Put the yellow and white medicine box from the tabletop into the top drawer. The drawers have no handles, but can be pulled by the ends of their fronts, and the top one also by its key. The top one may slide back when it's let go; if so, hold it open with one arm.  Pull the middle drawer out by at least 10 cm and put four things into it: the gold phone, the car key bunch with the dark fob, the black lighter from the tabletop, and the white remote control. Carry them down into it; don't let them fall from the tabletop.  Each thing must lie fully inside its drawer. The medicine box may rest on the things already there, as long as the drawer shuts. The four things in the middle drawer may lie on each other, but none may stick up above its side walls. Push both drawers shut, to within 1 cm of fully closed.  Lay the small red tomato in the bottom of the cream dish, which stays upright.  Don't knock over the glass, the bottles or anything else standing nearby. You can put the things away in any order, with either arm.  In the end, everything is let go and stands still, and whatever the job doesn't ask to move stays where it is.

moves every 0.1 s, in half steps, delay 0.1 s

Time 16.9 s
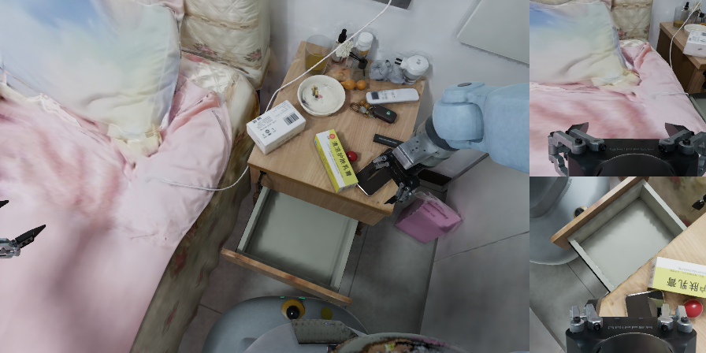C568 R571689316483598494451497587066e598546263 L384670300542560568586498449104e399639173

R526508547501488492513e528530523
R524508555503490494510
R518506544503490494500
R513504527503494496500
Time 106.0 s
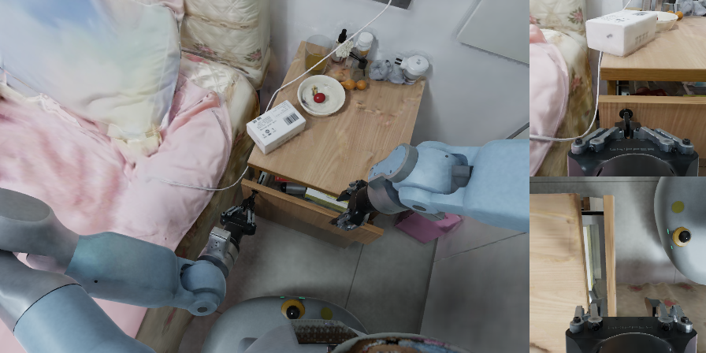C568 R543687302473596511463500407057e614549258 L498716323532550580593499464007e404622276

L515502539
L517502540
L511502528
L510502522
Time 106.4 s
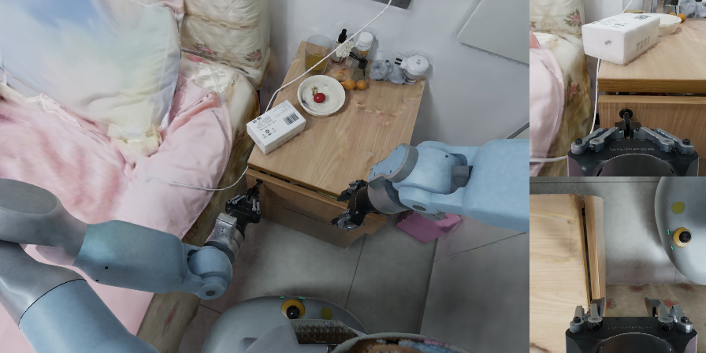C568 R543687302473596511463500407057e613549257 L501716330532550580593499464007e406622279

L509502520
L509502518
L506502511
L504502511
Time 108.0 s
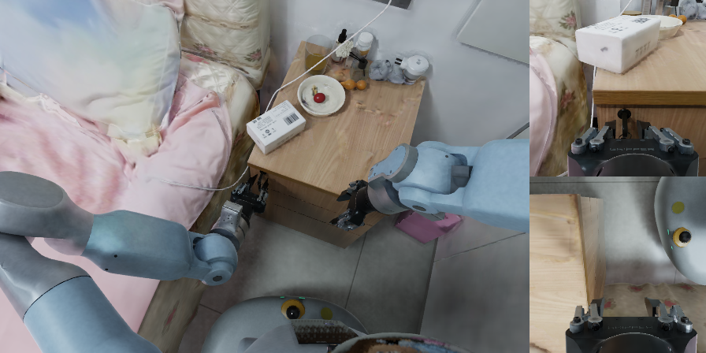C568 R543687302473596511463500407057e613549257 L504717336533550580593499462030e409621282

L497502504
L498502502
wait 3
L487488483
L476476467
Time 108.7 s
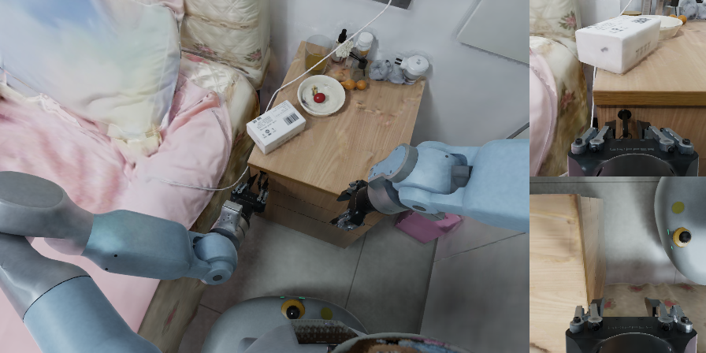C568 R543687302473596511463500407057e613549257 L504716336533550580593499462030e407621281

L461462444
L456452431
L461458434
L471464446
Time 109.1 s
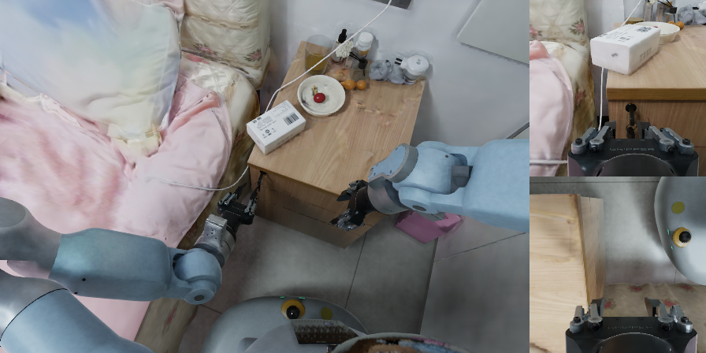C568 R543687302473596511463500407057e613549257 L496709326533550580593499463030e399617271

L485480471
L496492489e489504482
hold
hold
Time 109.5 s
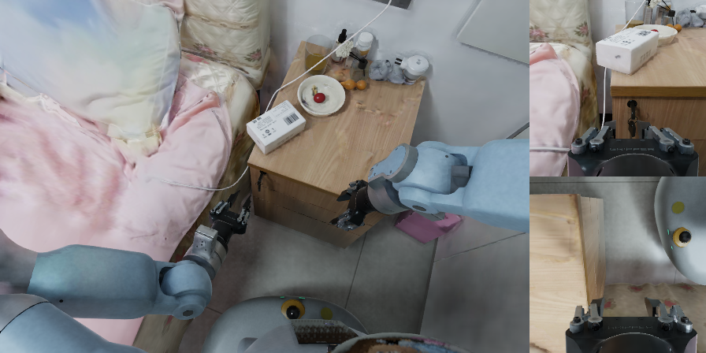C568 R543687302473596511463500407057e613549257 L493705321532550580593499463030e394615264

hold
hold
hold
hold
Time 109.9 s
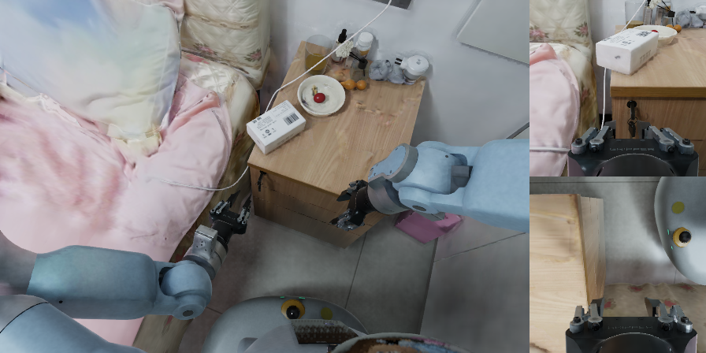C568 R543687302473596511463500407057e613549257 L493705321533550580593499463030e394615263

hold
hold
hold
hold
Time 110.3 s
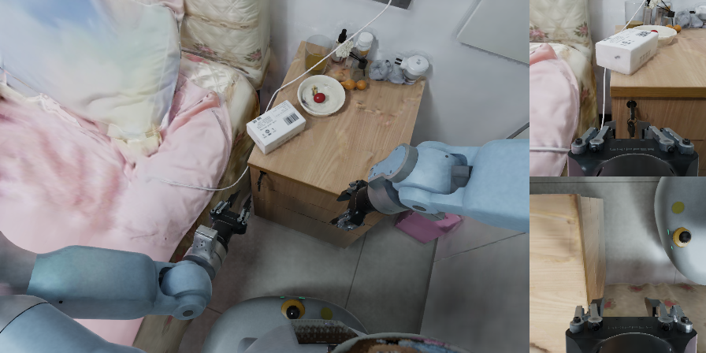C568 R543687302473596511463500407057e613549257 L493705320533550580593499463030e394615263

hold
hold
hold
hold
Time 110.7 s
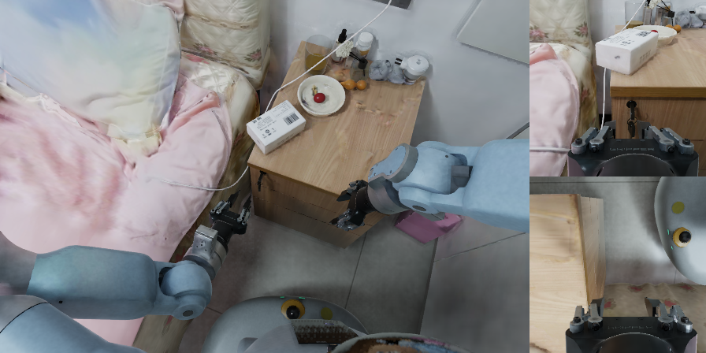C568 R543687302473596511463500407057e613549257 L493705320533550580593499463030e394615263

hold
hold
hold
hold
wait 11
done
